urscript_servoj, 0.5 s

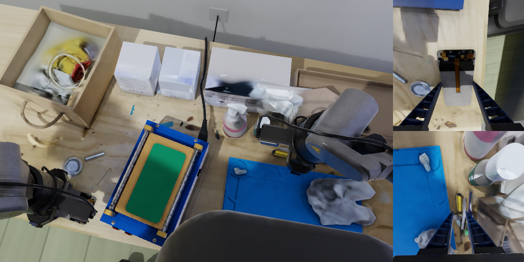R joints -56 -55 64 -100 118 -74 64, 376 -181 49, 9 3 -100, 99 -7 9, 29. L joints -52 93 -101 -125 -128 -39 -55, 168 373 13, 0 0 -100, -99 14 0, 72. Camera 131 23 848, 31 5 -95, 17 -99 0
servoj([-0.9841, -0.9590, 1.1192, -1.7445, 2.0574, -1.2878, 1.1105]) # right
rq_move(183) # right
servoj([-0.9127, 1.6187, -1.7597, -2.1765, -2.2416, -0.6782, -0.9581]) # left
rq_move(74) # left

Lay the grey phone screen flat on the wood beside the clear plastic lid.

rq_move(184) # right
servoj([-0.9135, 1.6235, -1.7587, -2.1778, -2.2344, -0.6774, -0.9505]) # left
rq_move(44) # left
